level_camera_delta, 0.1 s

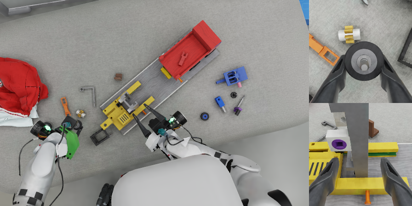R -29 941 60, -65 27 71, 74 3 67, 40. L -221 965 20, 31 80 52, 82 5 -57, 29. Camera 1023, 1 100 9, 100 -1 0

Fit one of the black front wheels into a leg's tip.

R500500500500500500501 L522481537498490489471
